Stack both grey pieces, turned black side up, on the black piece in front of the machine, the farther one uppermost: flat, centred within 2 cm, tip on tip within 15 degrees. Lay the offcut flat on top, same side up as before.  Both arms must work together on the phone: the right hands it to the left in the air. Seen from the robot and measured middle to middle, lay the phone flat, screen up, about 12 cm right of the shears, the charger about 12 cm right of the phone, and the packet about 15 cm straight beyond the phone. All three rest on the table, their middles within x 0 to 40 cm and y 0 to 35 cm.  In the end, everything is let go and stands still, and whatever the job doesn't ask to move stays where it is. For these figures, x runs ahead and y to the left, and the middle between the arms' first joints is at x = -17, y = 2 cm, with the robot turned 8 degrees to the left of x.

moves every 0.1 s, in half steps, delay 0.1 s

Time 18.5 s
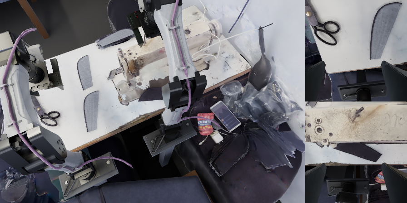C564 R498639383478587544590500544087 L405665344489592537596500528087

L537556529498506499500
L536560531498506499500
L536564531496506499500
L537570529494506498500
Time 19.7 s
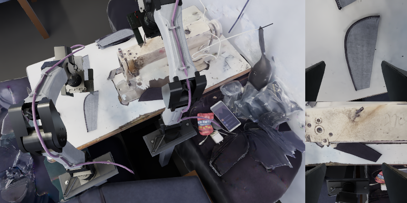C564 R498639383478587544590500544087 L422697358497594534599499511087

L511538504498500499500
L512536502
L509530503
L508524503
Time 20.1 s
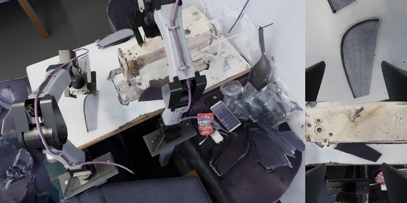C564 R498639383478587544590500544087 L423702359497594533599499510087

L508520503498500499500
L508520503
L507520504
L507518504
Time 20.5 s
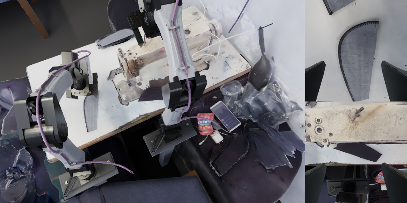C564 R498639383478587544590500544087 L424705359498595532600499510087

L506512502
L506508502
L503506503
L503504503
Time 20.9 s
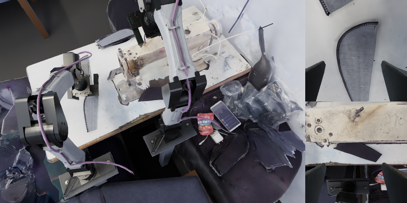C564 R498639383478587544590500544087 L424707359498595532600499509087

L503504503
L503504503
L501504503
hold
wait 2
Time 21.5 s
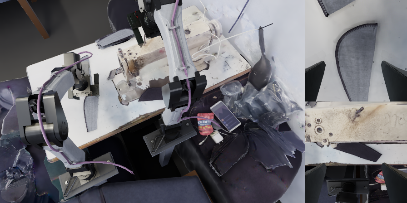C564 R498639383478587544590500544087 L424707359498595532599499510087

hold
L502514507
L501530515500502500500
L501546509
L500552500
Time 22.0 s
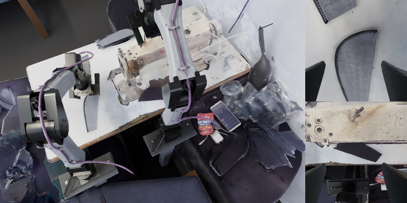C564 R498639383478587544590500544087 L424711362497594533600499510087

L501534496
L501514496
L502508494
L502508494
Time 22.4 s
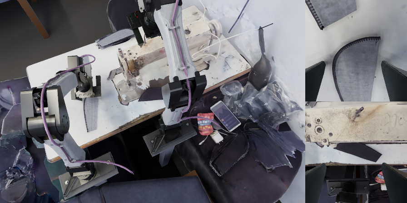C564 R498639383478587544590500544087 L424714362497594533600499510087

L502508494
L502508494
L502508494
L502508494
L502508494498502499494
L502508494498502499494
L502508494498502499488
L501508492496502499488
L501508492496502501488
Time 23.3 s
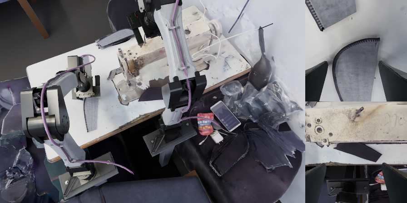C564 R498639383478587544590500544087 L424714362497594534600499510073

L501508492496502501488
L501508492496502501488
L501508492496500501488
L501508492496500501494
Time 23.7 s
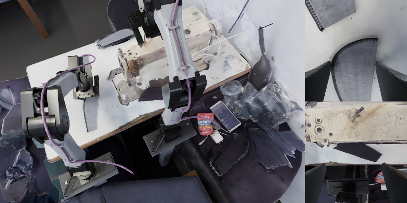C564 R498639383478587544590500544087 L424714362497594534600499510069

L501508492496500501494
L500480494498500499494
L500452494499498497504
L504426501511492487500
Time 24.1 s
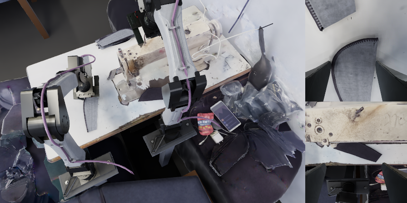C564 R498639383478587544590500544087 L425714359498595530600499510069

L505400523530486479500
R482500492496496511500 L509384537546484469500
R465498484495494521500 L513386530548482463500
R451498475492490531500 L520400517546486458500
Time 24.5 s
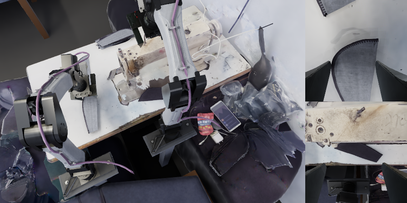C564 R497640383475587542589504545087 L425704360504591541598488516069

R444494471492490537500 L527410509542488457500
R441486469494490542500 L527410507544488456500
R437480466494490542500 L529406508544488456500
R438478464494488544500 L530404506544490456500
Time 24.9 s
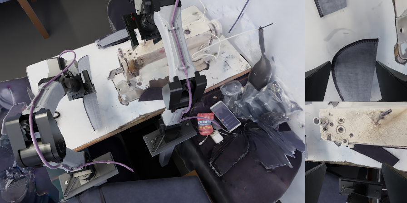C564 R489641379459584535585521549087 L427696359516580557592467520069

R439480467494488544500 L530402504544490456500
R439478467492488544500 L530402499543490455500
R440476465490488543500 L528402497541490455500
R441474463490488543500 L527402494541492455500
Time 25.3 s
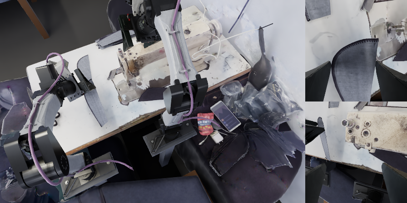C564 R481640376441576529576539552087 L429686359525564573583447518069

R443474464490488543500 L526402492541492455500
R446472461490488543500 L523400487541494455500
R444470458488486542500 L525398483539496454500
R445470456488484542500 L524398479537498451500
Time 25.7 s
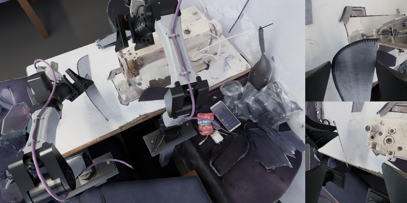C564 R473639373427564522565555552087 L431676359530542586569429511069

R445470456488484542500 L523398474536498451500
R450470454486482542500 L523400470533500452500
R453468451484482541500 L522400467533500452500
R455466451485480539500 L518400466533502452500
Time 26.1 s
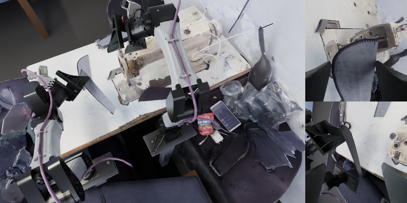C564 R466637370415550514549569553087 L432664356532517593553416497069

R457466452485480539500 L517402463529502451500
R459466452485480539500 L515408461527504450500
R463466452481480538500 L515410461527504450500
R469464449477478537500 L511416461525502449500
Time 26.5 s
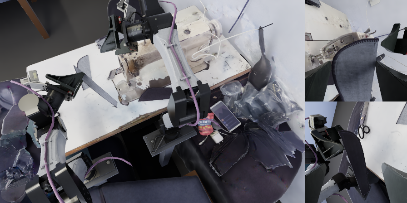C564 R459634367406533506531578554087 L433651352531491595536409480069

R470464450476476534500 L508418465524502449500
R474466445475474532500 L503420467525500451500
R482470441474472527500 L499422470524498453500
R491476446477476520500 L497438478519498462500
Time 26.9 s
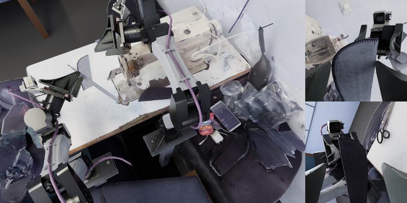C564 R454631363401516494511585552087 L434642348528472592516407467069

R493484447479482512500 L504444489515500473500
R492490449485486508500 L509450497515500482500
R491492453490488505500 L513452500514500490500
R492492461492492504500 L510454501515498492500
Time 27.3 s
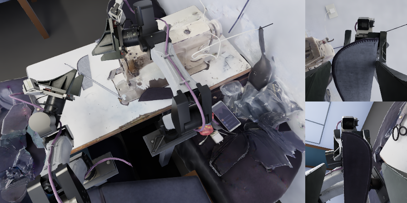C564 R453630357401510486503589546087 L436638347525466591503407464069

R493494466495492503500 L508454501514496496500
R494496468495494503500 L506452500516496497500
R493496470499494504500 L506448500515496499500
R494496473499496504500 L507446498517498499500
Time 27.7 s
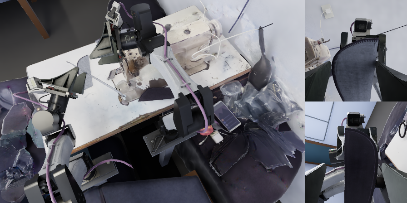C564 R451631354402509483500590544087 L438638349524465590500407464069

R496496480 L503448497516498501500
R499494485 L499450496516498501500
R499494489 L501448492516498503500
R499494489 L501448490516498503500
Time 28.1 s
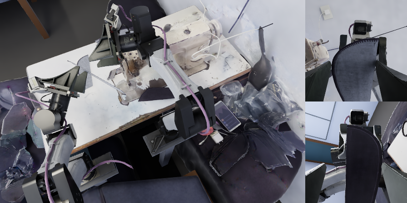C564 R451631353402508482500591542087 L438638350523464591499407463069

R499494489 L501448490515498505500
R499494491 L503448491515498505500
R500494494 L503456491513500504500
L502476494508500503500
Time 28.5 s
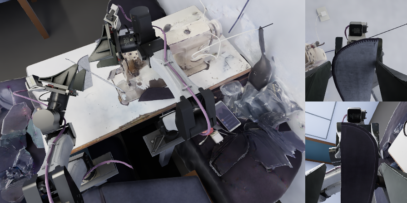C564 R451630351402507481499590543087 L438632349523460589501409458069

L501490498
L501494498
L501494498
hold
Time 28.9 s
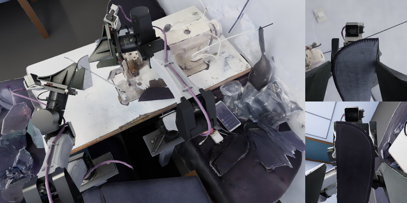C564 R451630351402507481499590543087 L438631349523459588501410457069

hold
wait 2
R504504495499504502500
R510506489500508506500
R504508482497506503500
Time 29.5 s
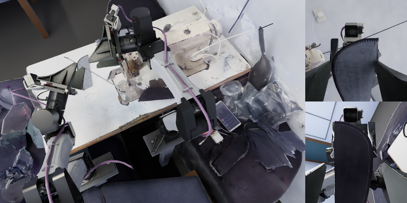C564 R451631350402506483497589546087 L438631349523458588501410457069

R497506484492504499500
R489508490492502497500
R488510492
R488508492
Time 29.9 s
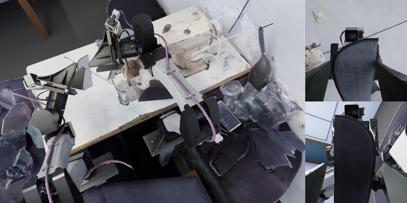C564 R450632347402505483497590544087 L438631349523458588501410457069

R490506492
R489504494
R494504498
R497502501
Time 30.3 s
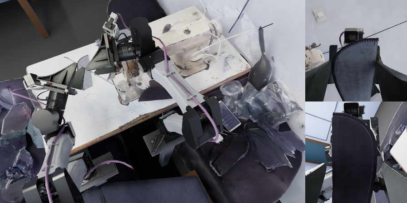C564 R449633345402506483498590543087 L438631349523459588501410457069

hold
hold
hold
R499502502500502500460
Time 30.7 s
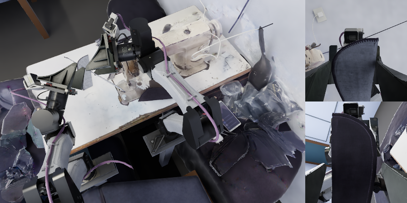C564 R449633345401506484498590543087 L438631349523459588501410457069

R499502502500502500460
R499500502500500500471
R499500502500500500471
R499500502500500500471
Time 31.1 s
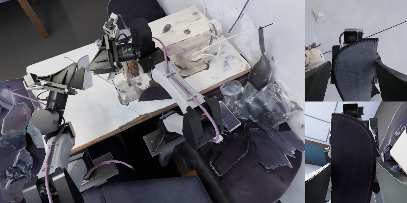C564 R449633345401506484498590543069 L438631349523459588501410457069

hold
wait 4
L500502500500500500519
L500502500500500500519
L500502500500500500513
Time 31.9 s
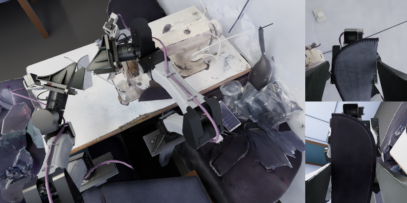C564 R449633345401506484498590543069 L438631349523459588501410457086

hold
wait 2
R518502523504502499490 L479516493497498503500
R537504546511504498490 L459532484493494508500
R543502548513502498490 L459542484489496509500
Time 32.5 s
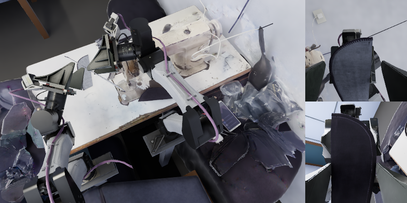C564 R451635349401508488502591541069 L434630347520457588505411455086

R544512527534496499490 L476560509477502518500
R544530506549492498490 L487572533470502526500
R535526501550492502490 L493560533477502526500
R534530499560490503490 L492544535485500537500
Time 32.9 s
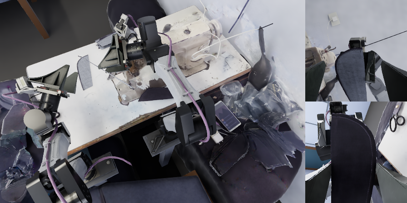C564 R457642353402514490508587548069 L429639351521471593510406468086

R537544489559490499490 L487546544483498543500
R530532491554490501490 L489542539485498537500
R530536493561488501490 L490542541488498542500
R534550488556488496490 L487546551487498546500
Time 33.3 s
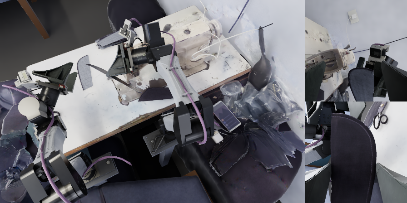C564 R462650352403520490510578562069 L426646358522484596524405479086

R528542491551490498490 L491544546488498540500
R529550495554490495490 L488546547490498543500
R534562493552490490490 L484550554487496544500
R531558496546490490490 L481546551488494540500
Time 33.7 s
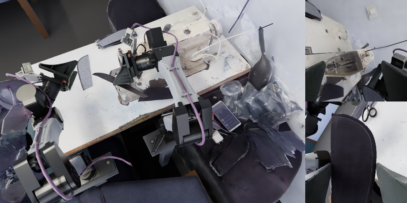C564 R467658349404527490510565575069 L425654366525499597539409489086

R534562499548488489490 L478548552488494542500
R539568498547488486490 L475550555485494544500
R534566499542490489490 L476546551488494540500
R538568500542488487490 L476546551488494542500
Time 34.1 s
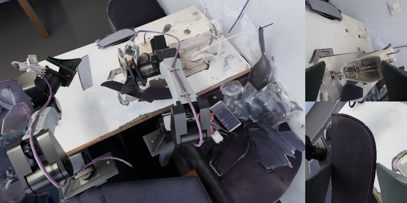C564 R472669348407537491511549587069 L422662374522512597554416498086

R543568498539488486490 L474550552486494542500
R543564498538488487490 L475548551485496539500
R546566503539486486490 L473552550482496540500
R549570506539484484490 L472554552482496542500
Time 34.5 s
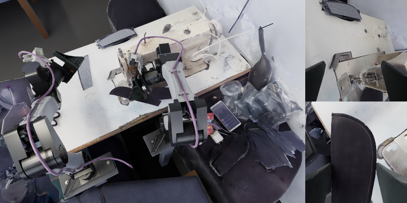C564 R478679348411546494510533594069 L419669381518525595567426507086

R544562506535484484490 L476548547485498539500
R546560513535482482490 L473554550482496540500
R551560524538482481490 L469560553479496544500
R542548520530484485490 L475550542483498537500
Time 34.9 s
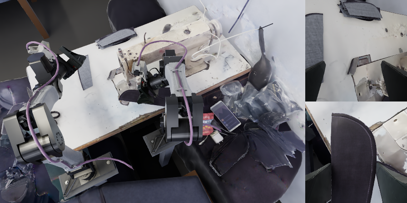C564 R486689351417555497507516598069 L416677390511537592579440515086

R540542530529484484490 L474550540481498538500
R542538546531482483490 L471552543478496539500
R540532545529486484490 L475548542482498536500
R540530549529484484490 L475552538480498535500
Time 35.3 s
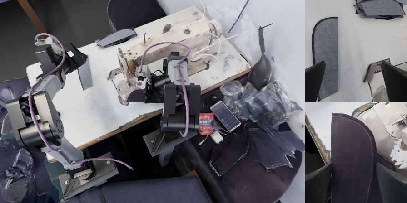C564 R492697356422563498500504600069 L414684397503547588587456520086

R543532561530484485490 L473554535479496537500
R540530562528484486490 L475550536480498535500
R531534551523486489490 L475558536476498539500
R521536537519490494490 L473560535475498538500
